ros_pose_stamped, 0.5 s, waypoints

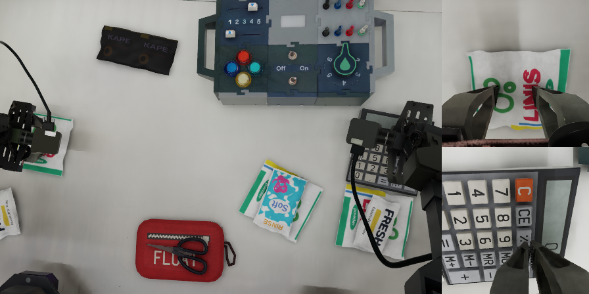R 396 -440 53, 19 -6 -98, 96 -19 20, 0. L 379 346 24, 0 -1 -100, -99 17 0, 46. Camera 297 -187 860, 9 13 -99, 4 -99 -13
right_pose: {position: {x: 0.3956, y: -0.4396, z: 0.0534}, orientation: {x: 0.770, y: 0.630, z: 0.054, w: 0.082}}
right_gripper: {position: 0.0000}
left_pose: {position: {x: 0.3787, y: 0.3462, z: 0.0239}, orientation: {x: 0.646, y: -0.763, z: 0.002, w: 0.004}}
left_gripper: {position: 0.0463}

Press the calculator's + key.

right_pose: {position: {x: 0.3463, y: -0.4841, z: 0.0570}, orientation: {x: 0.769, y: 0.628, z: 0.060, w: 0.103}}
left_pose: {position: {x: 0.3714, y: 0.3493, z: 0.0159}, orientation: {x: 0.648, y: -0.761, z: -0.004, w: 0.012}}
